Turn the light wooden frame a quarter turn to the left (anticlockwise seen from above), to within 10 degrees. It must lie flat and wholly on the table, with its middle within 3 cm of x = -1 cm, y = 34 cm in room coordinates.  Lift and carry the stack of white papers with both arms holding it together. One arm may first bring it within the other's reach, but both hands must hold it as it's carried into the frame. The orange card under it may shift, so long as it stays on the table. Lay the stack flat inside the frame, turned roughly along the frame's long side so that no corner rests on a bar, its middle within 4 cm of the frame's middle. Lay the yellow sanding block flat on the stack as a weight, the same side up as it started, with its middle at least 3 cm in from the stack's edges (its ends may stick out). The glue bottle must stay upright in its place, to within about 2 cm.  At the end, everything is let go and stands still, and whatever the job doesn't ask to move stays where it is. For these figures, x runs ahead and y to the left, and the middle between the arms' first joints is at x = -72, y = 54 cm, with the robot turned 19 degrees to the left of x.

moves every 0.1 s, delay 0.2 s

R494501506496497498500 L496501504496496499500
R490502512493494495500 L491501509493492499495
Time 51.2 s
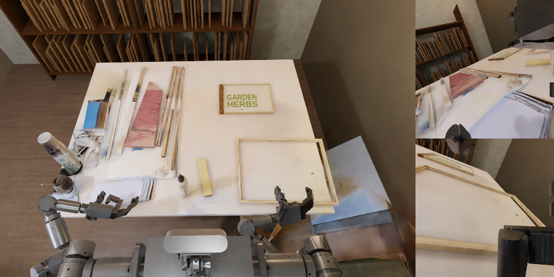C557 R597801363501534594405470511124e577801271 L382798362499534594600501501129e346786286

R479504523487487491500 L485503515486484498500e488491500
R470506533481482488500e504501504 L480504520479478497500e485488502
R466506538479479487500e504501508 L476504524477475497500
R464507539478478486500 L475505526476474497500
R464507540478478486500 L475505526476473496500
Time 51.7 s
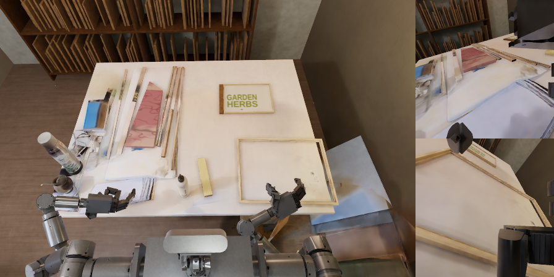C557 R586804374488556582401484496122e578801273 L375801367478559577596500527125e343783287

R464506541478479486500 L475504527476473496500
R463506541478478486500 L475504527476474497500
R463507541478478487500 L474504527476474497500
R464507540478479487500 L476507526478476497500
R464506541478479487500 L478509525480478498500
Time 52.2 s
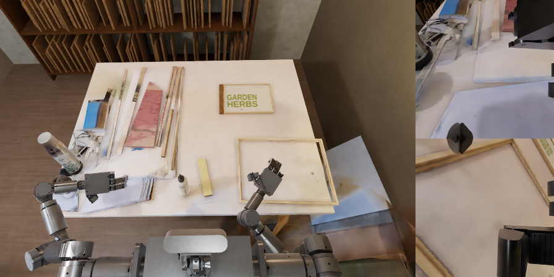C557 R565808394480588542409499459122e579800286 L363805379458588523573517566125e342777299

R466508538480480488500 L485512519488486499500
R469510536481482490500 L490514515495493500500
R481518524487488493500 L496511508498497500500
R490521515493493496500 L498505505
R500521507497498496500 L498501503
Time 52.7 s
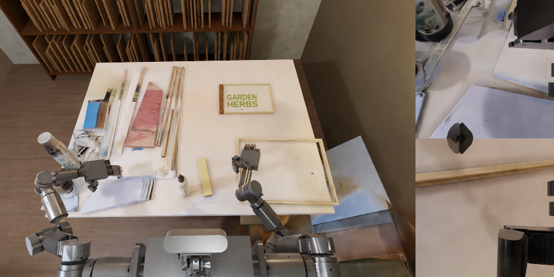C557 R546814413492600502430496429122e576792308 L355812388460591486554535577124e343769310

R504516503 L498499502
R506507501 L498499502
R505502501 L498499502
R505500501 L498499502
R505501501 L498499502
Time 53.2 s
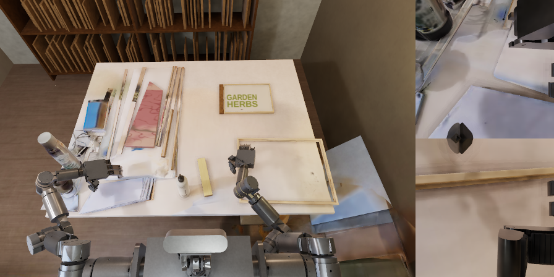C557 R544821415495600497432495427122e576790312 L355813388460591486553535577125e344769310

R505501501
R505500501
R503500501
R502500501
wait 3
R501506500
R501514500499500501500
R501517499
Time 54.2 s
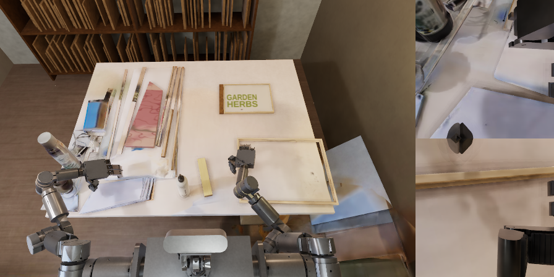C557 R544822415496600497432495427122e576790311 L354813389460591487553535577124e344769310

R500517499
R500511501500494500500
R501506502500489499500
R502503501500489500500
R502501501500489500500
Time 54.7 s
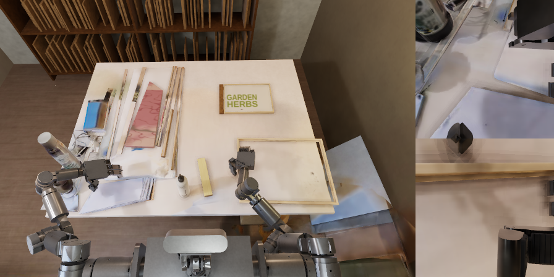C557 R545828416496600497438495422122e580791311 L354813389460591487553535577124e344769310

R500501494500490501500
R500501488500492501500
R500501485499493500500
R500500485499493500505
R500500486500493500500
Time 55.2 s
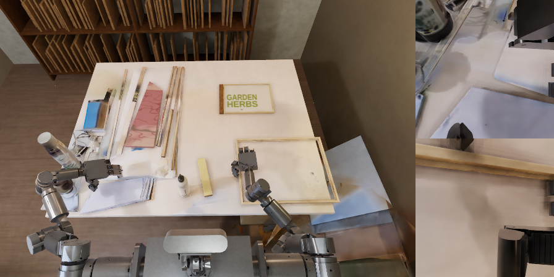C557 R546828413496600496451495413123e593793309 L354813389460591487553535577124e344769310

R501501486500493500500
R502502485500493500500
R503501485500493500500
R503502486500493500500
R503502486500493500500
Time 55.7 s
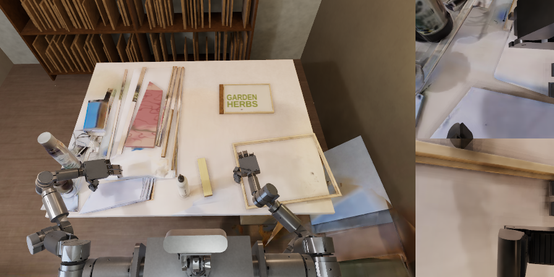C557 R546828406496600496461495408124e602794305 L354813389460591487553535577124e344769310

R504502486500493499500
R504503486500493499500
R504502486500493500500
R505501486499493500500
R505502487499493500500
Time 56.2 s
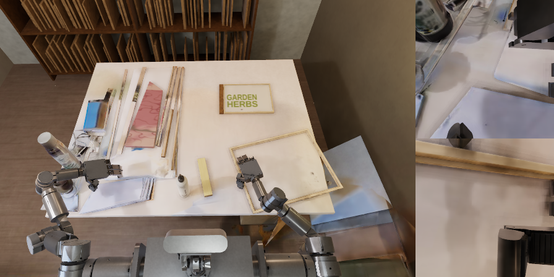C557 R548828398497600496475496403124e614792302 L354813389460591487553535577124e344769310

R505502487500493500500
R506501487500493500500
R507501487500493500500
R507500487500493500500
R507502487500494499500
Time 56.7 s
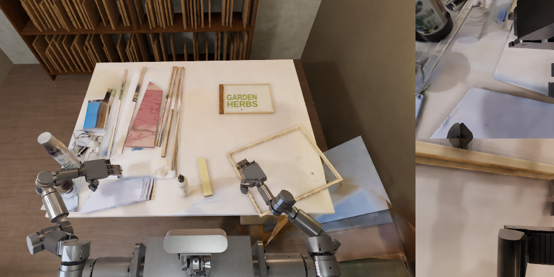C557 R550828392497600496486495401124e624788300 L354813389460591487553535577124e344769310

R508503487500493499500
R507501487500493500500
R508500487500493500500
R508500487500493499500
R508500489500493499500
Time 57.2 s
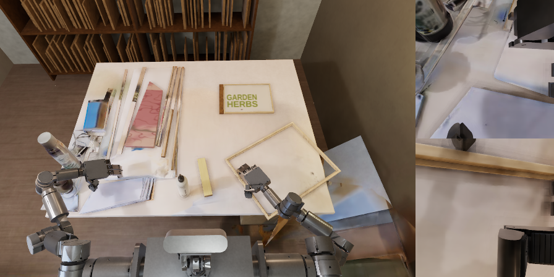C557 R554828385497600496500496400124e635782297 L354813389460591487553535577124e344769310

R508500489500493500500
R508501489500493500500
R509501488500492499500
R509500488500492499500
R507501491500494500500
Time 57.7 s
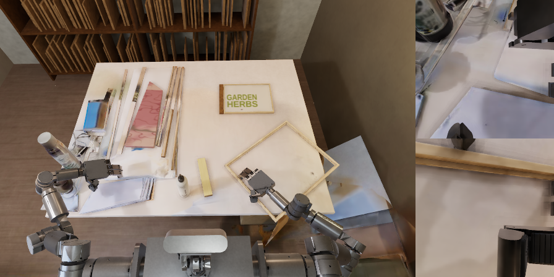C557 R557828380498600496512496401124e643776295 L354813389460591487553535577124e344769310

R508501491500494500500
R509500490500492500500
R510501489500492499500
R510502490500492500500
R507502493500494500500
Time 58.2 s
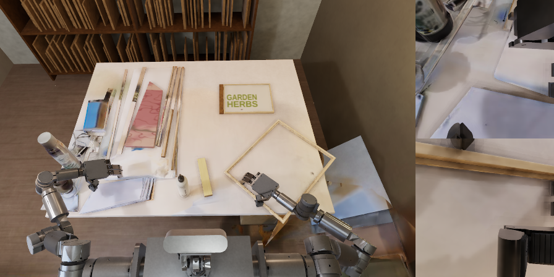C557 R562828374499600495525496403124e648770293 L354813389460591487553535577124e344769310

R508501493500494499500
R511500492500493499500
R512500492500492500500
R512501491501491500500
R507501494501494500500
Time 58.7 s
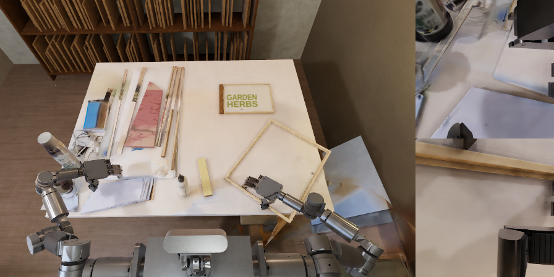C557 R566828370499600495537496407124e652766291 L354813389460591487553535577124e344769310

R508501495500495500500
R512500495500493499500
R514501494500492499500
R513501494500491500500
R508500496501494500500
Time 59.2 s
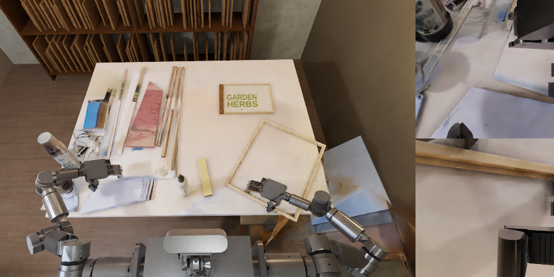C557 R571828367499600495549496413122e653763290 L354813389460591487553535577124e344769310

R509500498501495499500
R513500497500493499500
R515500497500492500500
R515501497501492500500
R510500498501495500500
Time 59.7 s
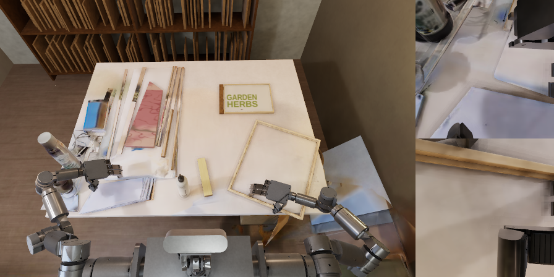C557 R577828364500600495560496420122e654762291 L354813389460591487553535577124e344769310

R510500500501495499500
R513501499500493499500
R515500499500492499500
R515500500501492500500
R513500500501494500500
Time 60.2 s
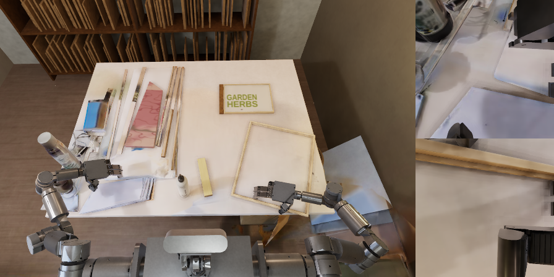C557 R583828363501600496569496428123e653761294 L354813389460591487553535577124e344769310

R512500501500494500500
R514500501500494500500
R515500502501493499500
R514500502501493499500
R514501502501493500500
